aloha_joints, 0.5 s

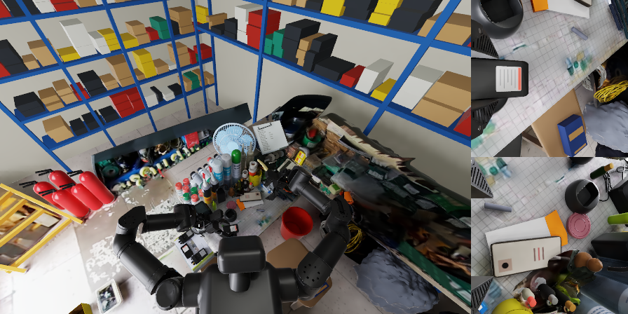R joints -83 -54 88 -83 -32 26 67, 552 -221 136, 4 44 -90, 100 -7 0, 95. L joints 73 127 47 -122 68 19 -11, 348 36 73, 8 -62 -78, -99 -13 0, 53. Camera -104 25 1255, 66 -4 -75, -6 -100 0
[1.281, 2.223, 0.827, -2.134, 1.194, 0.336, -0.194, 0.49, -1.450, -0.948, 1.534, -1.442, -0.553, 0.460, 1.168, 0.88]

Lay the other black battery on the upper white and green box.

[1.208, 1.997, 0.726, -2.252, 1.091, 0.358, -0.223, 0.10, -1.450, -0.948, 1.534, -1.442, -0.553, 0.460, 1.168, 0.88]
